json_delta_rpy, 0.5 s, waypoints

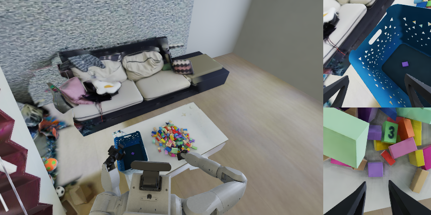R 506 -234 43, 27 8 -96, 30 -95 0, 37. L 433 331 305, 80 -3 -60, -34 -85 -41, 89. Camera -51 -48 1429, 66 3 -75, 6 -100 2

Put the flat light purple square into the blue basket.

{"right": {"position": {"x": 7.5, "y": 3.8, "z": -30.3}, "rotation": {"roll": 0.3, "pitch": 0.2, "yaw": 0.3}, "grip": 0.43}, "left": {"position": {"x": -0.2, "y": 0.2, "z": -0.1}}}
